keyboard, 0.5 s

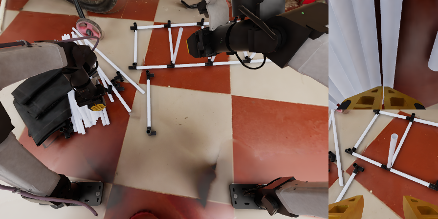R 93 315 344, -41 66 63, 88 9 47, 39. L -265 527 235, 8 97 -24, 92 2 39, 0. Camera 558, -2 92 39, 100 2 0

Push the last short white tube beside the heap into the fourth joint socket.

L> r1 i1
